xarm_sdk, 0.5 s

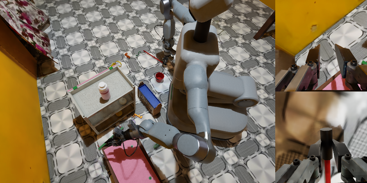R 109 -460 28, -1 0 -100, 53 85 0, 18. L 443 545 353, 82 39 -41, 17 -86 -49, 23. Camera 208 707 1366, 9 -49 -87, -98 -18 0
right.set_servo_cartesian([109.2, -459.9, 28.1, -179.8, -0.6, 147.7])
right.set_gripper_position(149)
left.set_servo_cartesian([442.6, 544.9, 352.9, -129.9, -50.6, -31.6])
left.set_gripper_position(195)

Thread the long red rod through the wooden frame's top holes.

right.set_servo_cartesian([108.4, -458.8, 65.1, -179.9, -0.8, 147.6])
right.set_gripper_position(0)
left.set_servo_cartesian([442.8, 544.9, 353.0, -129.7, -50.6, -31.6])
left.set_gripper_position(205)
